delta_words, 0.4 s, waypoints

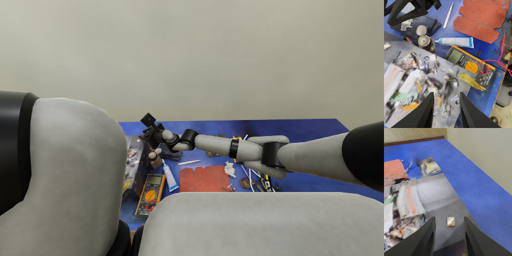R -228 446 387, -89 29 34, 36 0 93, 29. L -317 378 210, 60 74 31, 46 1 -89, 27. Base. Camera 659, 0 72 69, 100 1 0

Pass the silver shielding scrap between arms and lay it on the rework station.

R right 20 up 15 near 10 tipright 1 open 1 L right 0 tipaway 0 open 1 B500500500
